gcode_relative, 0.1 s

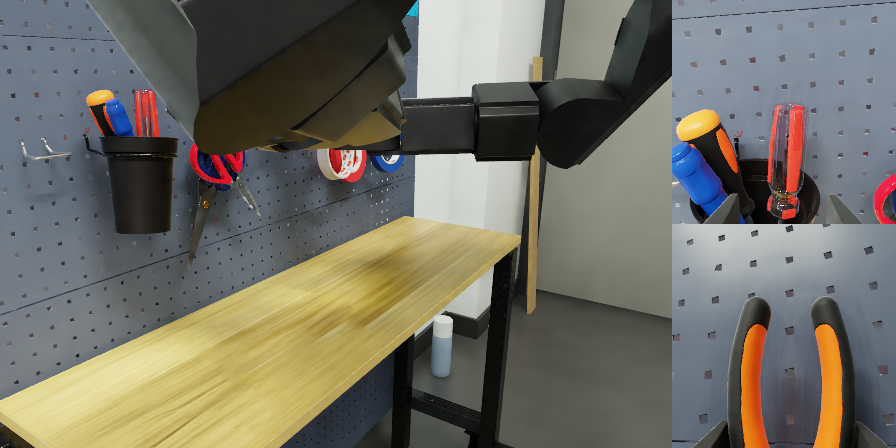R 603 51 380, 71 21 67, 30 -95 -1, 50. L 470 286 310, 99 12 2, 12 -99 -8, 37. Camera -44 625 348, 64 -72 -28, -75 -67 0

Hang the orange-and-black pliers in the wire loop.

T1 G91 G1 X-0.1 Y-0.2 Z-0.4 A0.0 B0.0 C0.0 S9.2
T2 G91 G1 X0.0 Y0.0 Z0.0 A0.0 B0.0 C0.0 S37.7
